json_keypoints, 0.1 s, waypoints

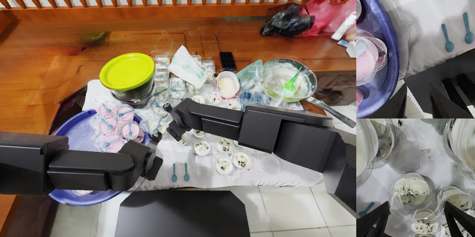R 502 2 70, 0 0 -100, 71 -71 0, 79. L 336 126 119, 0 0 -100, -38 -92 0, 30. Base. Camera 217 25 675, 50 0 -87, 1 -100 0
{"right": {"points": [501.8, 2.9, 189.7, 467.0, 37.3, 69.6, 536.6, -32.5, 69.9]}, "left": {"points": [335.7, 125.6, 239.0, 326.4, 102.5, 118.9, 345.7, 149.1, 119.1]}, "base": [0.0, 0.0, 0.000]}

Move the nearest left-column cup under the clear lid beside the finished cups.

{"right": {"points": [501.4, 3.3, 189.0, 468.7, 35.9, 68.9, 534.3, -29.5, 69.1]}, "left": {"points": [335.4, 124.6, 238.2, 326.5, 102.5, 118.0, 345.7, 148.1, 118.4]}}
